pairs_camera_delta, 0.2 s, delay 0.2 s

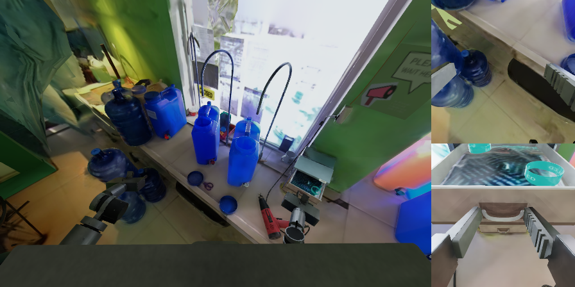R 453 271 767, 57 -23 79, 78 44 -43, 38. L -438 189 830, -2 -9 100, 100 0 2, 78. Base. Camera 992, 0 -68 -73

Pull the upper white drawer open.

R: position x=-11 y=+10 z=-9 grip=-38 | L: position x=+0 y=+0 z=+0 rotation rx=+0.0 ry=+0.1 rz=+0.1 | base forward=+0 left=+0 turn_left=+0.0
